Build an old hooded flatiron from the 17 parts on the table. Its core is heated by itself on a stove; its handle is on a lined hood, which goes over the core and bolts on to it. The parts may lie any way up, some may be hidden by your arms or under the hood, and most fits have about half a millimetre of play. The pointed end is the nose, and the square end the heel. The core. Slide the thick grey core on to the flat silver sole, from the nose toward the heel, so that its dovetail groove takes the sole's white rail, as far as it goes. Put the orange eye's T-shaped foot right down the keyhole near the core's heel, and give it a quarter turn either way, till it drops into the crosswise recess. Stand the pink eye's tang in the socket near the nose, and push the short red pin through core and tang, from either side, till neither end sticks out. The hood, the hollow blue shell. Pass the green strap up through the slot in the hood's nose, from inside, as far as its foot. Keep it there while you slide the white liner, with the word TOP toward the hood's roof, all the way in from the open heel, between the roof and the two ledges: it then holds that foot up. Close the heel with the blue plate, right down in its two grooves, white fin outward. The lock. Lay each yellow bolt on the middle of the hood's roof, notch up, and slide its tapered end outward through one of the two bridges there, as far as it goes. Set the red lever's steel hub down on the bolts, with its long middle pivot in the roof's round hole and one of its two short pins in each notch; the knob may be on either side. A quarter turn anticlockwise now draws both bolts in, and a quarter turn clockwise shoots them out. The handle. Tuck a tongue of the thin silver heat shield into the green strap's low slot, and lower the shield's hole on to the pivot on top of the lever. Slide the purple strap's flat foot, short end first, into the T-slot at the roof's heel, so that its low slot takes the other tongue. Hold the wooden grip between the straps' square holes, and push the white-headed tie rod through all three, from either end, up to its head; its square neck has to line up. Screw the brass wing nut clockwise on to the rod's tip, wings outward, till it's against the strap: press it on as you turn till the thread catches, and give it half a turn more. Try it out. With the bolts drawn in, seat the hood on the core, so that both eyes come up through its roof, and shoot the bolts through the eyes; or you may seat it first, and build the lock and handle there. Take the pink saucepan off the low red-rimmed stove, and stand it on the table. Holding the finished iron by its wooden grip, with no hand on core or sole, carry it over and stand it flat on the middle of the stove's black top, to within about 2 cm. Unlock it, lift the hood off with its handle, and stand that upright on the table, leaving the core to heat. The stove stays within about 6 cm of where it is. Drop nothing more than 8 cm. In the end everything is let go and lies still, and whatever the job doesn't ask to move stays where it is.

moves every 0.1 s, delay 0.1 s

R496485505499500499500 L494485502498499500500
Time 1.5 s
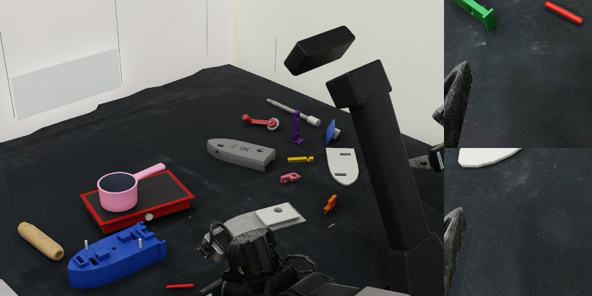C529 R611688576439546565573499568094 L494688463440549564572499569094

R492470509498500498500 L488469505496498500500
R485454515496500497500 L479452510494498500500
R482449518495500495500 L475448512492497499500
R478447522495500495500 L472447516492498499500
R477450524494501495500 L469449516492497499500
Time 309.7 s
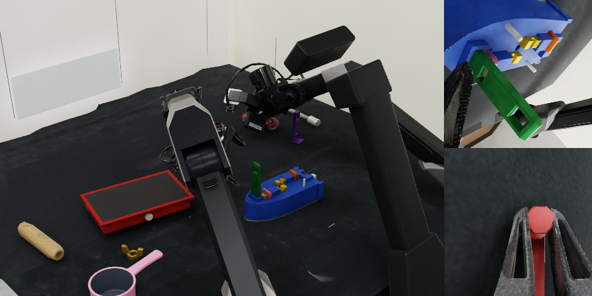C529 R515707660460558571525433569016 L511686557555570546511440579093

R500502499500500499485
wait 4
R496484494
R492467488
R486458472
R480451459501500504490
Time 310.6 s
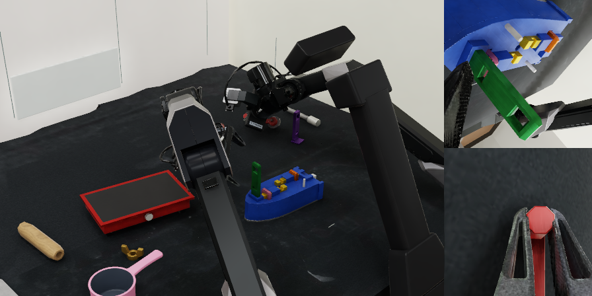C529 R514702656463560571523432570016 L511686557555570546511440579093

R487463456497491503490
R497477461494484501490
R510484467493484499490
R511483466493484499490
R508483479496490500490
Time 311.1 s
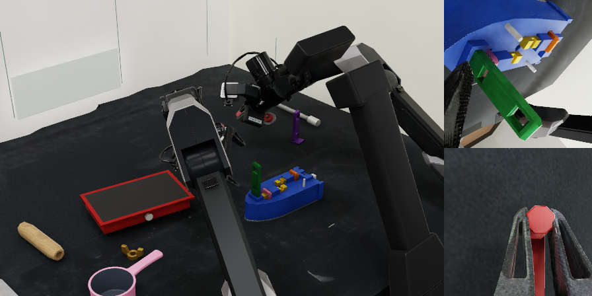C529 R512695635449568553505441580016 L511686557555570546511440579093

R508485477496490500490
R508490468494486499490
R507491474495489499490
R507488475495489500490
R508489469494486500490
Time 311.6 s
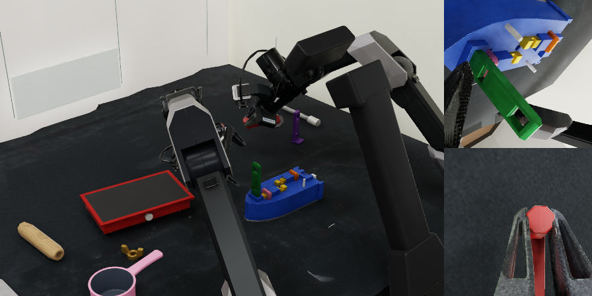C529 R515692623442573536487448585016 L511686557555570546511440579093

R507490475496490500490
R506489475496489500490
R507490468494485499490
R506491475495489499490
R506490475495489500490
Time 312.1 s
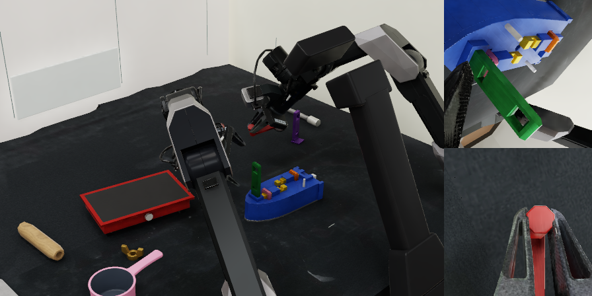C529 R518691609439578515467458585016 L511686557555570546511440579093

R508491469493486499490
R507492475495490499490
R506491475496490500490
R507490468494485500490
R505492475495489499490
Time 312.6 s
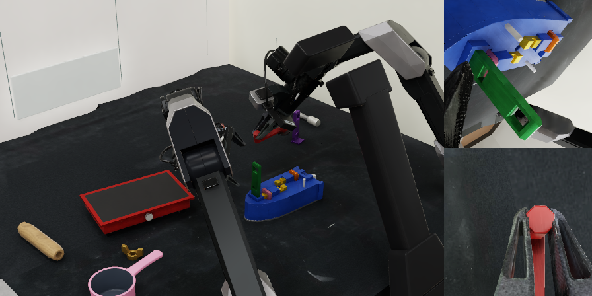C529 R521689595440580493447468579016 L511686557555570546511440579093

R505492476495490499490
R506491469494486500490
R505493475495489500490
R505492475495489499490
R507492469493486499490
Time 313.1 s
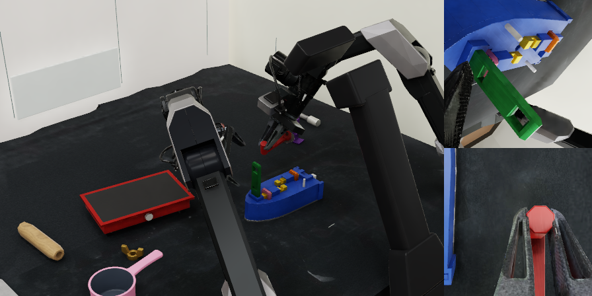C529 R524688584446581476433476571016 L511686557555570546511440579093

R504494475494489500490
R505496475495489499490
R507495468494485498490
R505495474494489499490
R504496475494489499490
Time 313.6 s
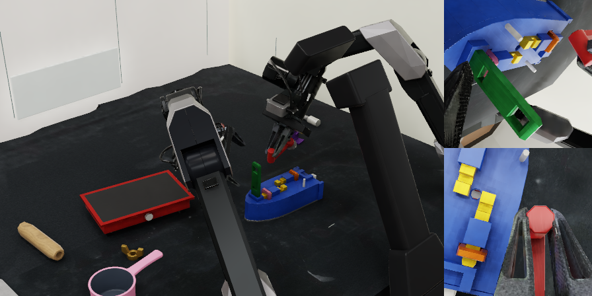C529 R528686570456578456419485556016 L511686557555570546511440579093

R507495469493486498490
R505496474495489498490
R505497474495489499490
R507496469493486499490
R505496474494489499490
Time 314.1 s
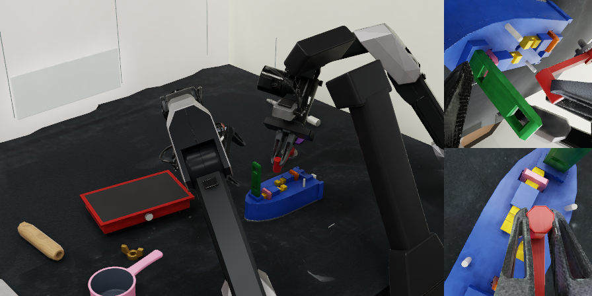C529 R531684557468574441408492539016 L511686557555570546511440579093

R504497478495490498490
R504497478495489498490
R503497478495489499490
R502500484496493499490
R498503490497496499490
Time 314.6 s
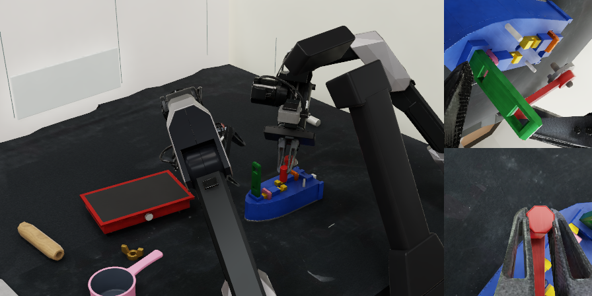C529 R534683546482570430403497522016 L511686557555570546511440579093

R495505493498496500490
R493506494498497500490
R494506494498498499490
R495506494499497500490
R495505495499497500490
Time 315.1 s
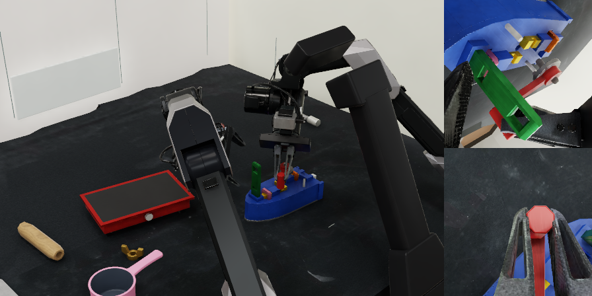C529 R532686544486568428402499518016 L511686557555570546511440579093

R495505495498498500490
R496503496
R498501497
R498499498
R498497499
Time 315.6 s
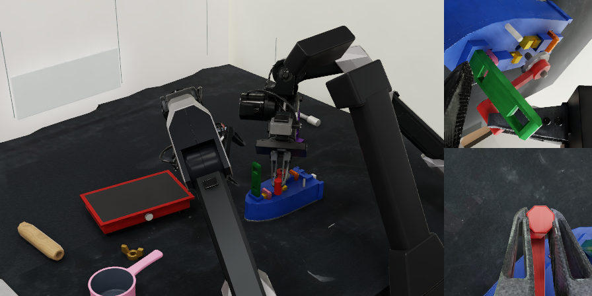C529 R530688543489567426401500515016 L511686557555570546511440579093

R499497499
R499497499
R500498499
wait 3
R500502501499499500490
R500503502497499500490
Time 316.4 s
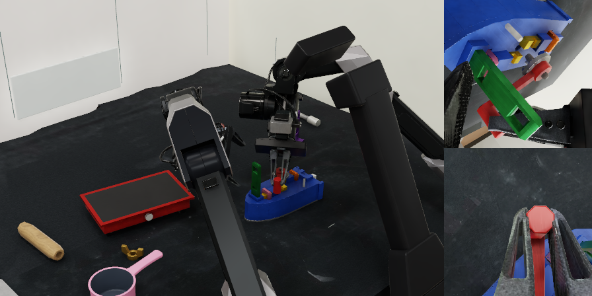C529 R530687542488566426401499515016 L511686557555570546511440579093

R500505503
R500507504498501500490
R500505503
R501503503
R500501503
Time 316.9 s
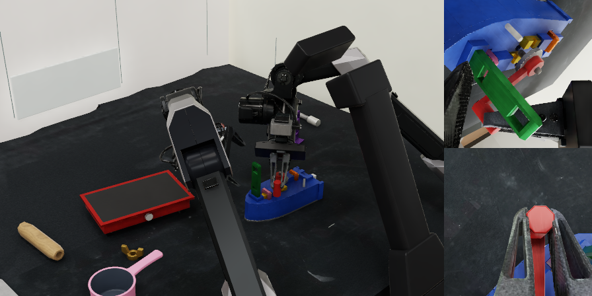C529 R530689542489563423401499514016 L511686557555570546511440579093

R500502503
R500502503
R501501503
R500499503
R500499503
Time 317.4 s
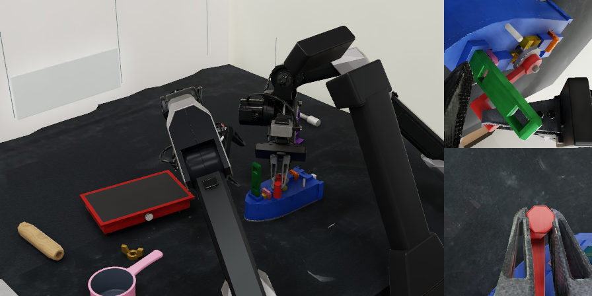C529 R530689542489563423401499514016 L511686557555570546511440579093

R500499503
R499499503
R499500502
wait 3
R501501500501499499490
R501503499
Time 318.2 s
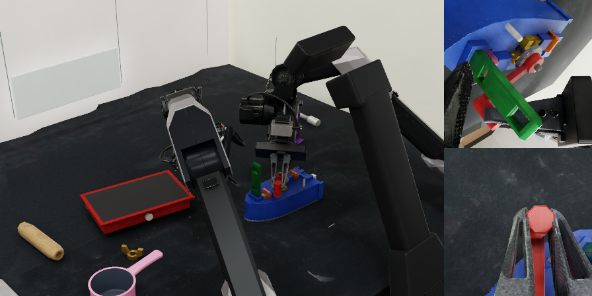C529 R530689543489563423401499514016 L511686557555570546511440579093

R500504499
R500506499
R500504499
R501504499
R501504500
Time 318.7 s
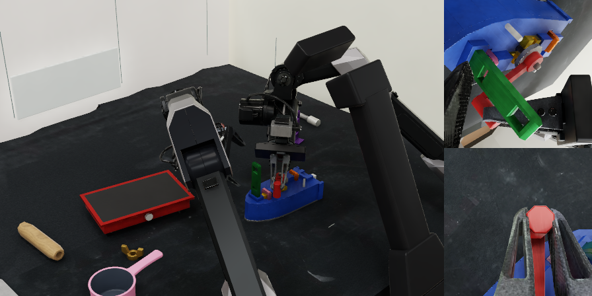C529 R530690543488563423401499514016 L511686557555570546511440579093

R501504500
R501503500
R501503500
R501503500
R501503500
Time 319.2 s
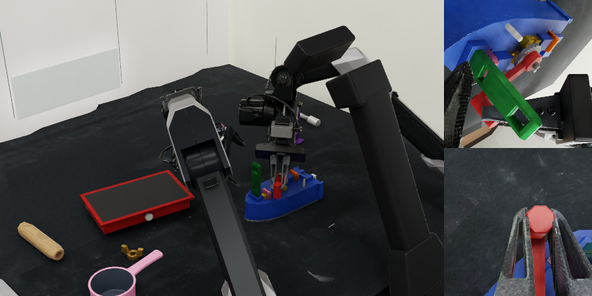C529 R530690543488563423401498514016 L511686557555570546511440579093

R500503500
R500503500
R500502500
R500502500
R500500500
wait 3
R501500500
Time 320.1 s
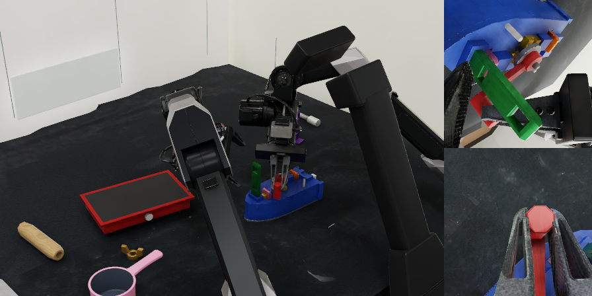C529 R530691543489564424401499513016 L511686557555570546511440579093

R501497499
R500495500
R500495500
R500495500
R501495500
R501495500
R500495500
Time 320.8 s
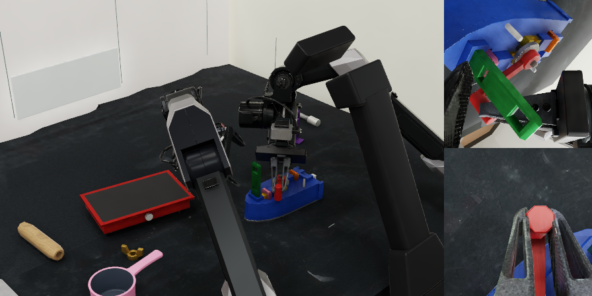C529 R531691542490564424401500513016 L511686557555570546511440579093

R500496500
R500497500
hold
hold
hold
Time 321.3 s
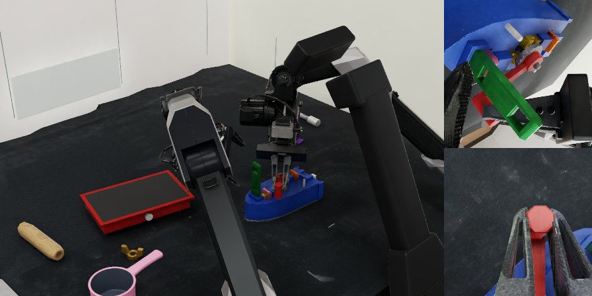C529 R531690543489564424401499513016 L511686557555570546511440579093

hold
R500501500499500501490
R500502499
R501503500
R500503500
R500503500
R500503500
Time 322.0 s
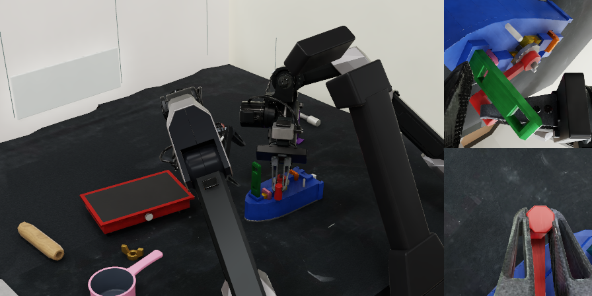C529 R531691542489563424401498513016 L511686557555570546511440579093

R500503500
hold
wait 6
R500501500
R500502500
R500502500500500499514
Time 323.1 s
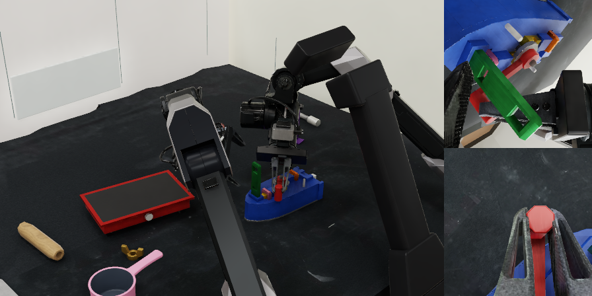C529 R531692542488563423401498514016 L511686557555570546511440579093

R500502500500500499513
R500502499500500499511
hold
hold
hold
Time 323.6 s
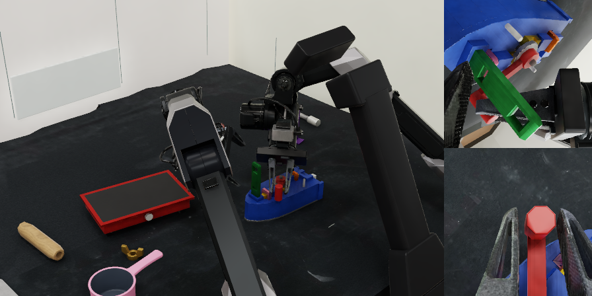C529 R531692542489563423401499513028 L511686557555570546511440579093

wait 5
R503490511 L488502491499500504476
R506481522 L476503482499500508476
R503482522 L476501482499499507487
R512483513501501502515 L475497481500500507500
R524483506500500501515 L472498478500501509500
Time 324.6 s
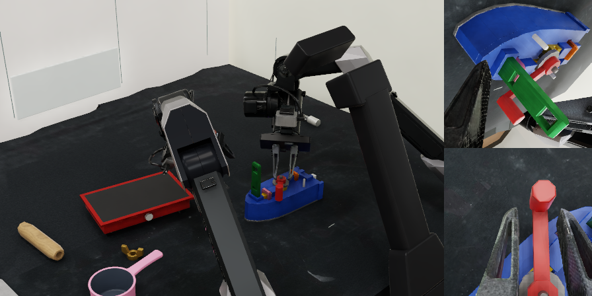C529 R534687548489563423401499513035 L503687552550575544518441579070

R532477507500501501508 L467500474499500511500
R521479507501501503500 L479498482500500507500
R514485510501505503500 L479497482500500507500
R511492513500508502500 L474500479500501509500
R513494516500510501500 L468500475500500510500
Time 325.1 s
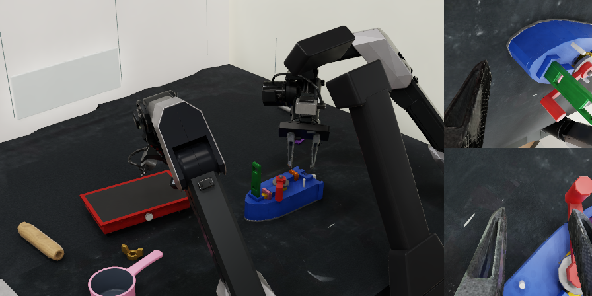C529 R543681551487563423401499516043 L492688543541581543527445579070

R509493511500507502500 L479498483500499507500
R505495512500508502500 L479498483500499507500
R503499515500512502500 L474499480501501509500
R504501518500514502500 L468500475500500511500
R504498512500508502500 L479498484500500508500
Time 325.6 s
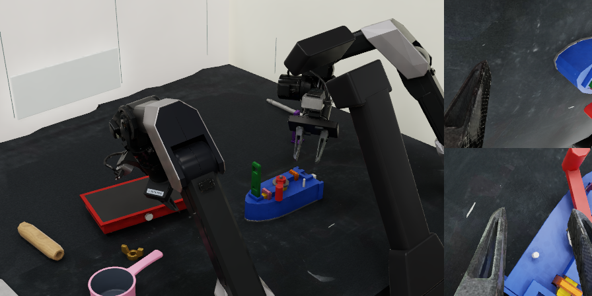C529 R546681558471562427406498535043 L477690533528586542537450578070

R503498513501508502500 L479497484500500507500
R502500516500511502500 L474499479501501509500
R504501519500514502500 L469500474500500510500
R503499513501509501500 L481498484500500507500
R503498512501508502500 L481498485501500507500
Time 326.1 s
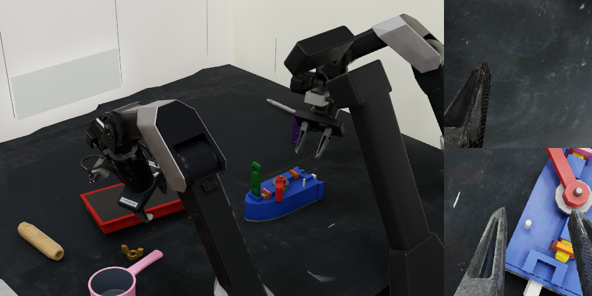C529 R548682565459561432413497550043 L466690524517589541544456578070

R502499516500511502500 L475500480501501509500
R504501519500513501500 L469500475500500510500
R503500512501509502500 L481498484500500507500
R503500512501509502500 L481499484500500507500
R503500515500511502500 L475500480500501509500
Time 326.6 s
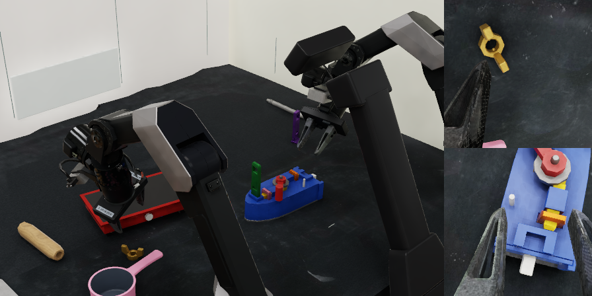C529 R548683571447560440423496564043 L455691516506591542553462576070

R504500519500513502500 L469500475500500510500
R503499512500508501500 L481499484500500507500
R503500512501508501500 L481500483500500507500
R502501516500511502500 L475500480500501509500
R504501518500513502500 L469501475499500510500
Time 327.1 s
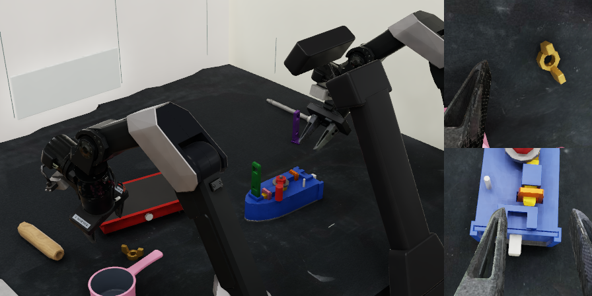C529 R549684578437559449435496576043 L443692507495591542559469575070

R503500512501508501500 L480501484500500507500
R503499512501508502500 L480502483500500506500
R503500516501511502500 L476502479500501508500
R504502518501513502500 L469503474499500510500
R503500512501508501500 L481504483499500506500
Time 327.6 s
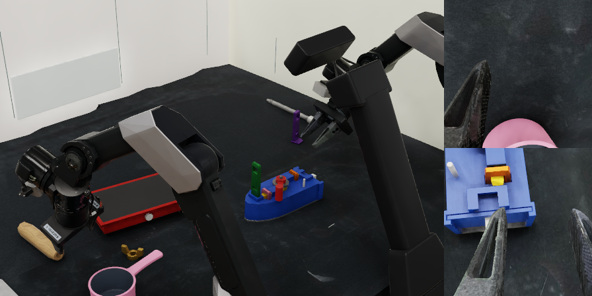C529 R550685587427557464453495588043 L429692497480589542565479573070

R504500512501508501500 L480504483499500506500
R503501516500511501500 L475503480500502508500
R504502518501513501500 L469504474499501510500
R503501512501508501500 L480505482499500506500
R503500512501508502500 L481505483500500505500
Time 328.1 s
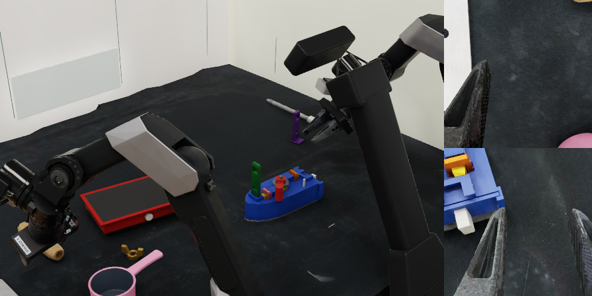C529 R551686593421556475466495594043 L419692489470586542568488572070

R503501516501511502500 L475504480500501508500
R504502518501513501500 L469505473499500510500
R504501511501508501500 L481506482499500505500
R504500513501509501500 L481514491499500504500
R504501519500513501500 L475520498500501505500
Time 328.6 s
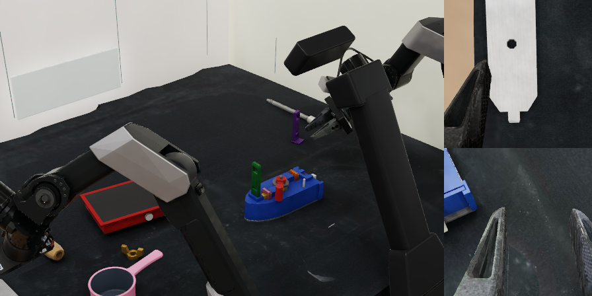C529 R552687601417555490485495599043 L407694481460581542570498571070

R504502519501513501500 L475523499500501504500
R504504521501515501500 L486518498
R505505525500518502500 L494507499
R506505528500519502500 L497500500
R506507528499519501500 L498497501
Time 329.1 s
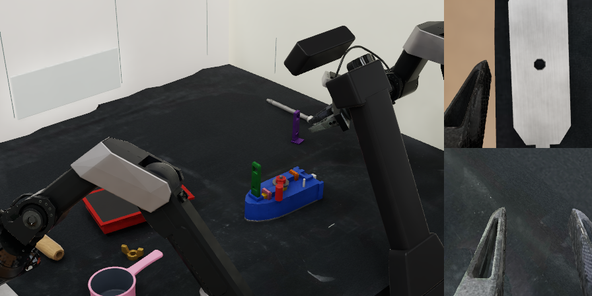C529 R554688613416552515515496599043 L401701480458580543571499571070

R506507528499519501500 L498497501
R506507528500519501500 L499498500
R504507526500519501500
R502508523499518501500
R501506513499510501500
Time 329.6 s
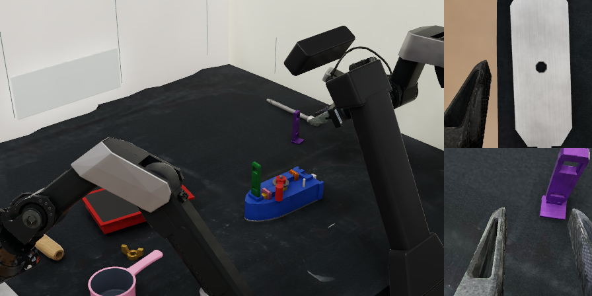C529 R558690627425550543549497587043 L401701480458580543571500571070

R495506507499504501500
R492506508
R491507508500502500500
R492506508
R493504506
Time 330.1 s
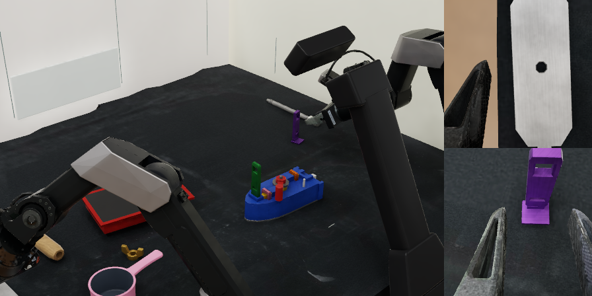C529 R556694631428551547553498585043 L400701480458580543571500571070

R494503506500501501500
R494503506
R494503505501501500500
R495503505501502500500
R496501502
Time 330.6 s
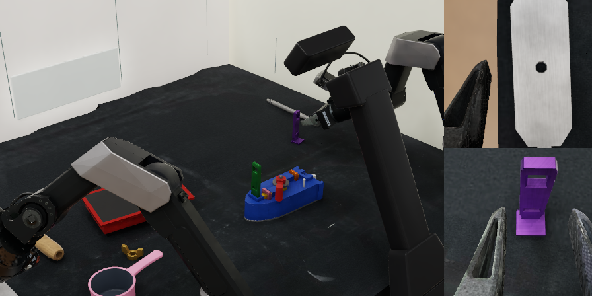C529 R554695634429551549556498583043 L400701480458580543571500571070

R497500501
R498498500
R498498500
R499498500
R499498500
hold
L498509504500500500487
L495518507500499500487
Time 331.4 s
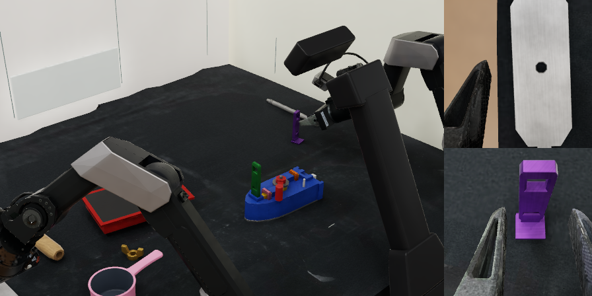C529 R553696634429550549556498583043 L400700481456579543571501570065

L495523509500500499493
L495528506
R496507502 L495524504
R492512504 L497518504
R492517504 L497511504
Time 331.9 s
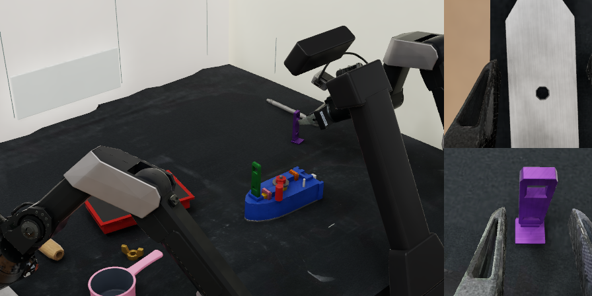C529 R552696635428549550556497583043 L397709484457580542571501571058

R496514503 L498507502
R496511503 L498506502
R495508503 L498507501
R494508503 L498507502
R495508503 L498506502
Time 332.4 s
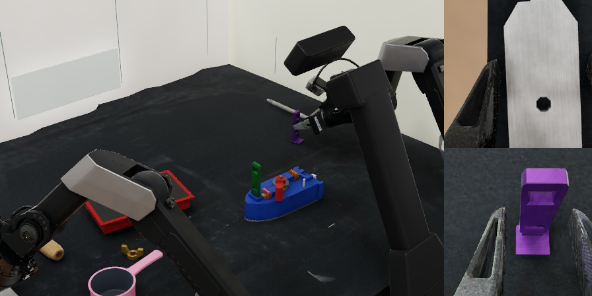C529 R549700637429550549556498583043 L397710485457579543571501570058

R496506503 L499506502
R496506503 L498506502
R496507502 L498507502
R498506501499500499465 L499506501500500499474
R500505500499500499465 L500505500500500499474
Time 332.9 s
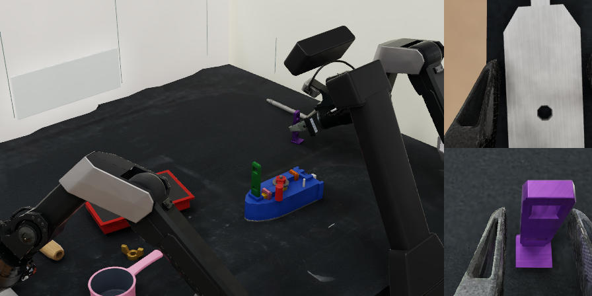C529 R547702638429550549556498583036 L396711486457579543571501570053

R500502500499500500479 L500504500500500499485
R500502500499500500487 L500504500500500499485
R501502500499500499487 L500504500501500499485
R501502500500500499487 L500503500
L501503500
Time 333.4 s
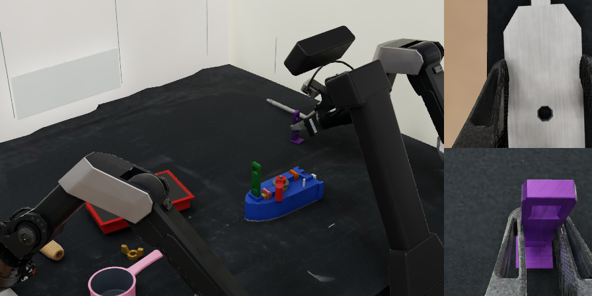C529 R547702638429550549556498583022 L395711486456579543571501570048

L501503499
L501503500
L501503500
L501502499
L501502499
L501502499
L501502499
L501502499
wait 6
L510493507
L519484515
L519483517
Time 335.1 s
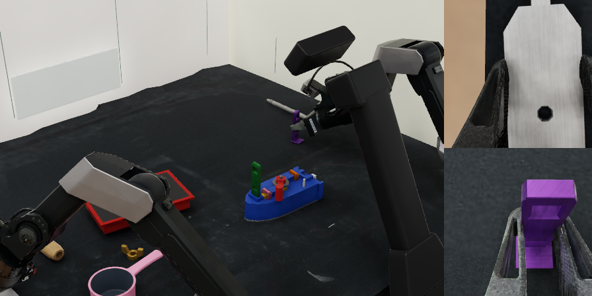C529 R547702638429550549556498583022 L398711487458580542570500571048

L515471516
L512459513500500504490
L513449516500501505490
L507456515501502506490
L508458514502505507490
